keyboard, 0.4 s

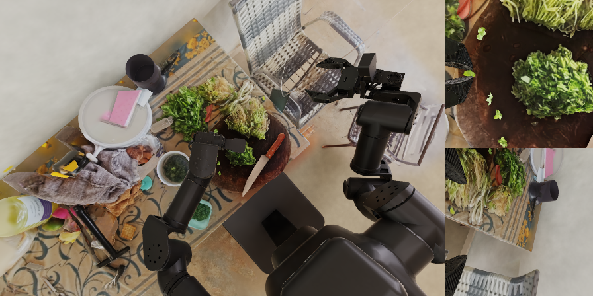R 295 751 297, -75 56 34, 43 2 90, 95. L -47 945 68, 0 100 0, -12 1 -99, 10. Camera 1027, 0 100 6, 100 0 0

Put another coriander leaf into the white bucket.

L> a6 r26 s4 x2
